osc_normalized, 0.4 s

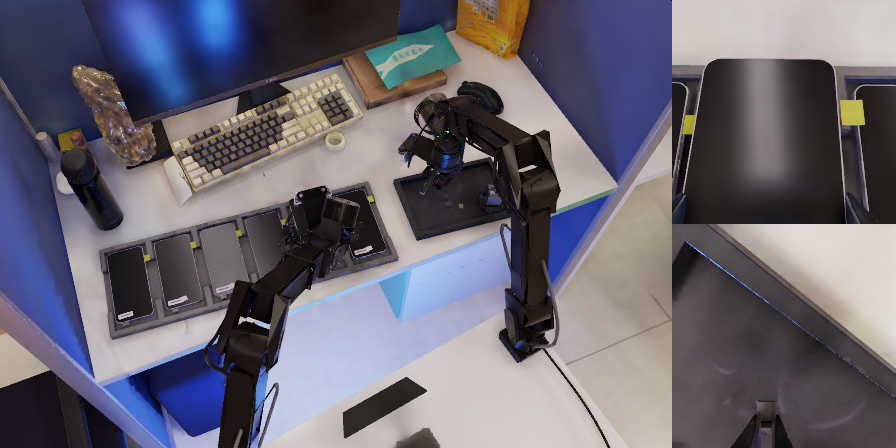R 369 -352 44, 1 -1 -100, 42 -91 1, 7. L 399 -60 54, 70 -15 -70, -20 -98 0, 76. Camera -226 225 1209, 45 -24 -86, -48 -88 -1

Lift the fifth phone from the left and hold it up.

[-0.015, 0.105, 0.145, 0.112, 0.027, -0.106, 1.00, 0.003, 0.011, 0.077, -0.084, 0.122, 0.067, -0.41]
